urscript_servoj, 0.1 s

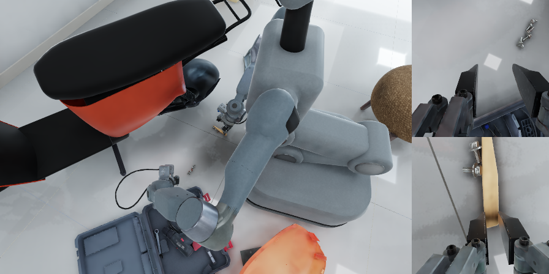R joints -49 51 -53 99 106 13 64, 168 -131 16, 11 -5 -99, -43 -90 0, 14. L joints 6 -21 76 -87 -36 -1 31, 360 275 149, 13 -51 -85, -97 -25 0, 36. Camera 94 626 1244, 13 -49 -86, -96 -27 1
servoj([-0.8601, 0.8940, -0.9317, 1.7317, 1.8584, 0.2279, 1.1098]) # right
rq_move(220) # right
servoj([0.1033, -0.3578, 1.3327, -1.5165, -0.6321, -0.0217, 0.5340]) # left
rq_move(165) # left

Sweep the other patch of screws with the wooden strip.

servoj([-0.8513, 0.9122, -0.9325, 1.7179, 1.8577, 0.2214, 1.1201]) # right
rq_move(255) # right
